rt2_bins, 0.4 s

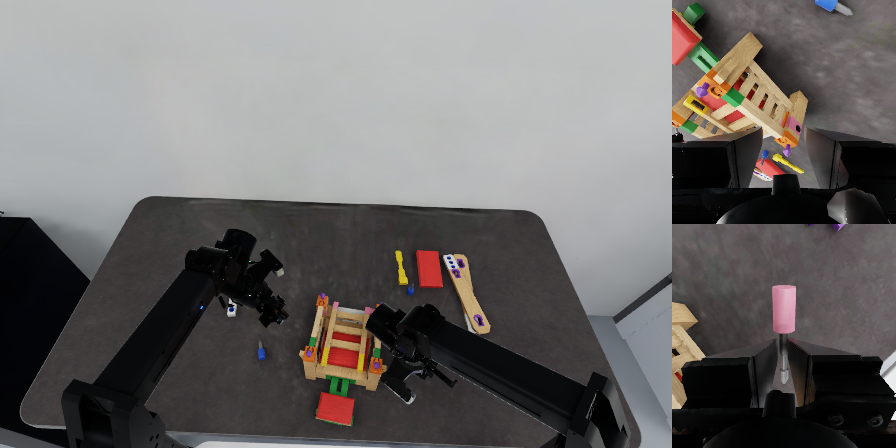R 237 -145 112, 22 -27 -94, -69 -72 5, 7. L 304 169 176, 11 -46 -88, 72 65 -25, 36. Camera -55 41 886, 66 1 -75, 4 -100 2

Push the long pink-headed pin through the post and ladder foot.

0 122 132 137 115 126 165 255 116 88 133 113 162 134 120
